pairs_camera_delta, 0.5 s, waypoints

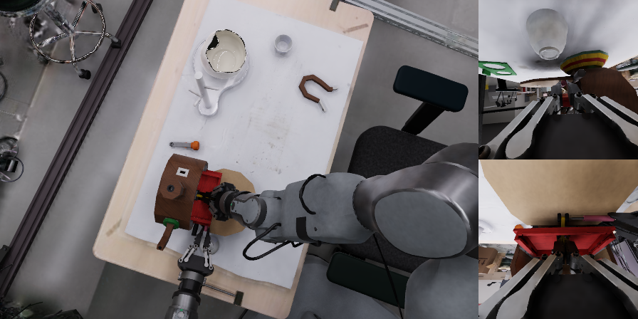R -94 99 932, -57 -3 82, -24 96 -13, 5. L -90 189 948, 19 -78 59, -97 -24 0, 9. Camera 1037, 1 -13 -99

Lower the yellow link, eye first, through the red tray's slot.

R: position x=+0 y=+0 z=+0 rotation rx=-0.3 ry=+0.4 rz=-0.1 grip=-5 | L: position x=+2 y=-12 z=+2 rotation rx=+0.1 ry=+0.0 rz=+0.0 grip=-9
